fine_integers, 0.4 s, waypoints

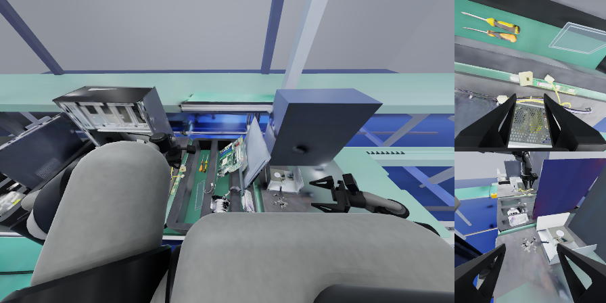R 291 -266 137, 32 88 -34, 94 -34 0, 90. L 491 334 65, -1 0 -100, -97 -22 1, 50. Base. Camera 63 62 603, 70 1 -72, 1 -100 -1
29062,-26620,13703,-17553,-12362,-12308,8951,49084,33396,6496,24538,-19568,-134,4988,0,0,0

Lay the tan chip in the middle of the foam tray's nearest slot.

29066,-26615,13689,-17555,-12361,-12305,8943,49676,32821,5543,24743,-19310,-152,4947,0,0,5
